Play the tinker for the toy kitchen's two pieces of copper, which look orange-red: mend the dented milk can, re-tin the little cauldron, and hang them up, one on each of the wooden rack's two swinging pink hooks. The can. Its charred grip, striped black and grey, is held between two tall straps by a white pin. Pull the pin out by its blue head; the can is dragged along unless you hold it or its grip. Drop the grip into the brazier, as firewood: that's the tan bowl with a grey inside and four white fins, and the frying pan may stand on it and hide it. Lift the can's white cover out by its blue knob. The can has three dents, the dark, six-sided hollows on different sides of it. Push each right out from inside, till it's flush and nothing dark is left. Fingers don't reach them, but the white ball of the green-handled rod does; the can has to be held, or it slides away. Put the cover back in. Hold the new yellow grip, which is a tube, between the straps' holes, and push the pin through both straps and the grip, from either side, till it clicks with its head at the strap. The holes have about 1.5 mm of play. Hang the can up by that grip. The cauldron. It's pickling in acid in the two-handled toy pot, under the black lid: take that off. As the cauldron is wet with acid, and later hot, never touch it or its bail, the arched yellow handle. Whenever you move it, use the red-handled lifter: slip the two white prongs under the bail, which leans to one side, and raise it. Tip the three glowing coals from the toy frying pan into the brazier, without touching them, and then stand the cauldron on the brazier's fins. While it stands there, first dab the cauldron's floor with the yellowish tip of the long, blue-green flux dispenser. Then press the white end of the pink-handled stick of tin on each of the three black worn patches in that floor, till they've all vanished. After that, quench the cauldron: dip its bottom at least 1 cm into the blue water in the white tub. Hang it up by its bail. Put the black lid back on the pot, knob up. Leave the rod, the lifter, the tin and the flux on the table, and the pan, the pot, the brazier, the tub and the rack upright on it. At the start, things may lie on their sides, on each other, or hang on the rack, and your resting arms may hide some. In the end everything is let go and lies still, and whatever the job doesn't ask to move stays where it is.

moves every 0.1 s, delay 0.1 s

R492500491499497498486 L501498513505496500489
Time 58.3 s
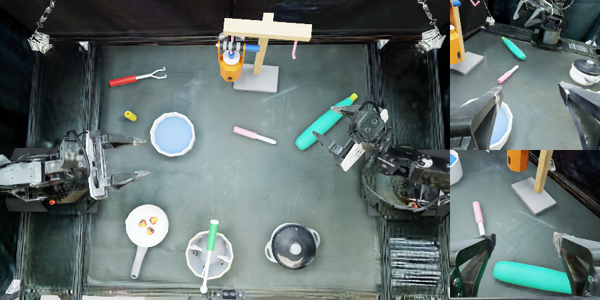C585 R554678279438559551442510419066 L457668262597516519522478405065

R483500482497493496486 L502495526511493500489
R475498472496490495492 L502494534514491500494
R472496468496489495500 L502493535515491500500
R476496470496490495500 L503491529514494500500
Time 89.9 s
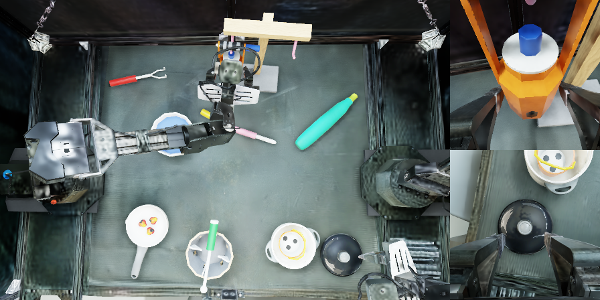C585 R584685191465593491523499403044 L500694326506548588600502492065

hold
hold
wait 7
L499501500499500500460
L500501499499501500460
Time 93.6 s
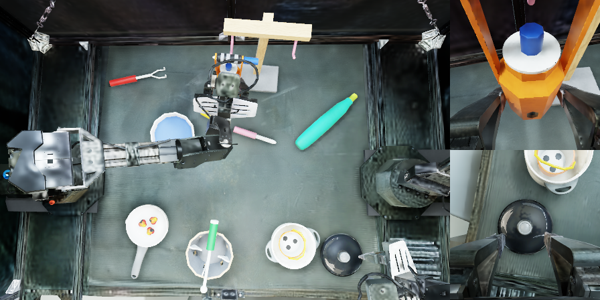C585 R584685191465593491523499403044 L498689315506549587600503492056

L502492494
L502492497
L502492499
L502492499
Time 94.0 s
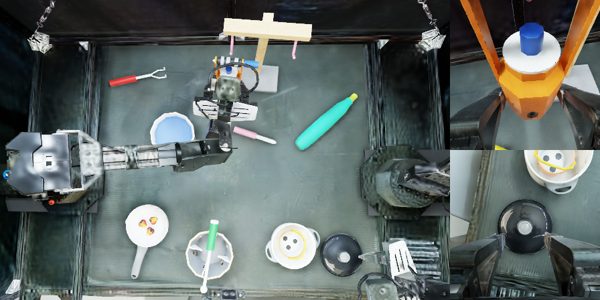C585 R584685191465593491523499403044 L498689314506549587600503491056

L503492499
L502492499
L502494499
L502495499
L502498500
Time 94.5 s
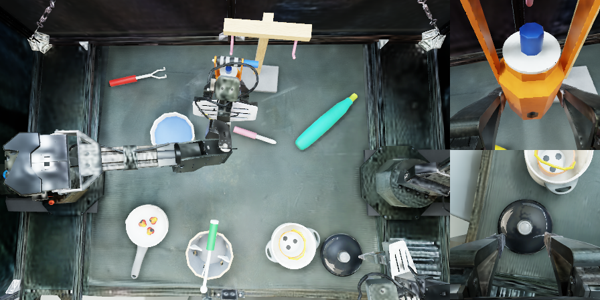C585 R584685191465593491523499403044 L498688313506549587600502491056

L501498501
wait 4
L500499485
L498500471
L499502462500509500490
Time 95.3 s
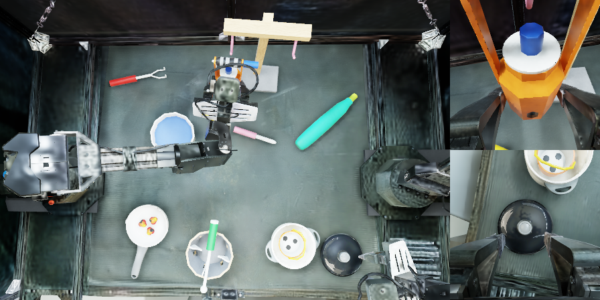C585 R584685191465593491523499403044 L499687312507548588600501492056

L499506462499517501490
L499507472499521501490
L499508480500522502490
L499509483500522502490
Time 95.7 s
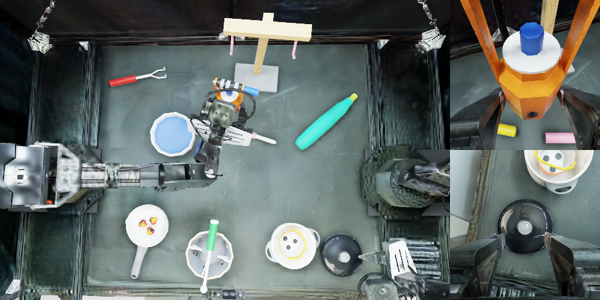C585 R584685191465593491523499403044 L500687300524548584596500472056

L499509483500523502490
L500510482500523502490
L500510481500523502490
L499511481500523502490
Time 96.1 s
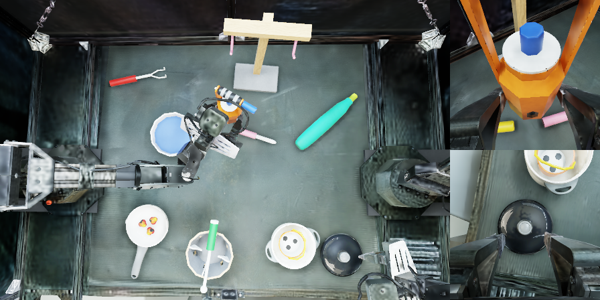C585 R584685191465593491523499403044 L501687294547548574585500447056

L498511483500523502490
L498512484500523503490
L497513487500522503490
L496514488500521503490
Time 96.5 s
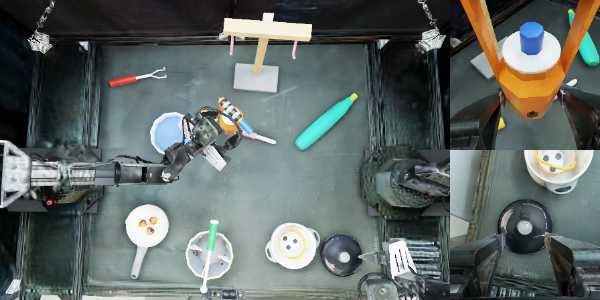C585 R584685191465593491523499403044 L503688286567547557566499424056

L496514487501520503490
L496513488501518503490
L496513490501517503490
L496513493501515504490
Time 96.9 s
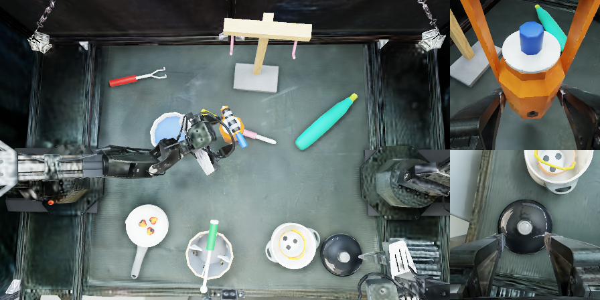C585 R584685191465593491523499403044 L504689281579547539545498411056

L496512494501513504490
L496511495501511503490
L496512495501511503490
L496512496502511503490
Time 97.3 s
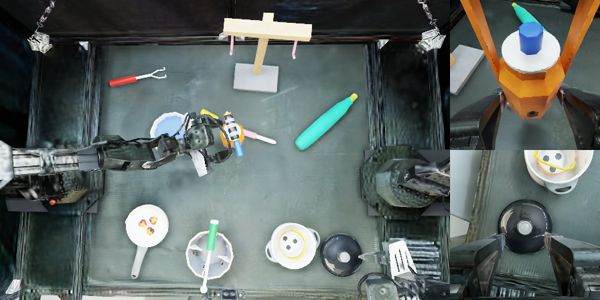C585 R584685191465593491523499403044 L504690277584547525530499404056

L495512496502510503490
L496512495501510502490
L497511495501511502490
L497511494501512502490
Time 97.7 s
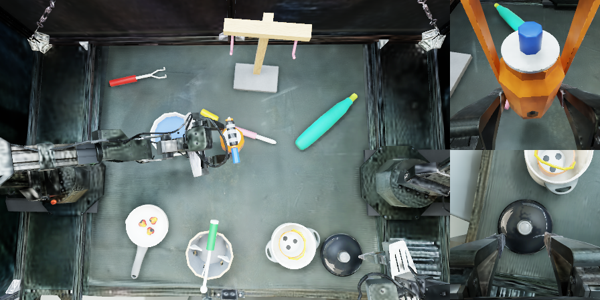C585 R584685191465593491523499403044 L505691274587548514516500401056

L497512493501513502490
L497513491500515502490
L498514490500516502490
L499514489500518502490
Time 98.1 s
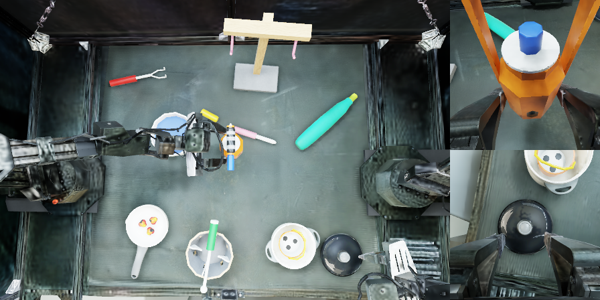C585 R584685191465593491523499403044 L504691270588547499499501400056

L500514487500520502490
L500514486499521502490
L500513486499521502490
L500514487499521502490
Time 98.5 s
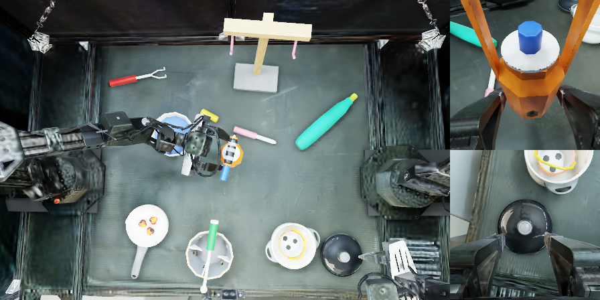C585 R584685191465593491523499403044 L505692263585548477473502404056

L500513487498521502490
L501512487498521502490
L501511487498521502490
L501512487498521502490
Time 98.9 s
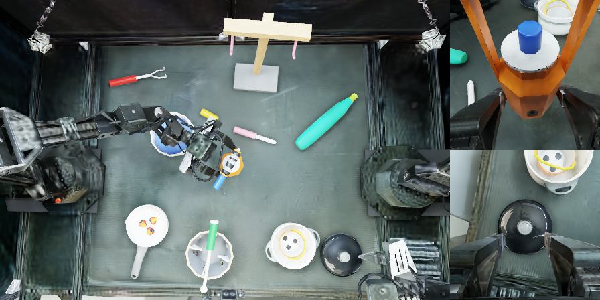C585 R584685191465593491523499403044 L505694257575549454447503415056

L500512487497520502490
L500511487497520502490
L501510487497520502490
L502510487497520502490
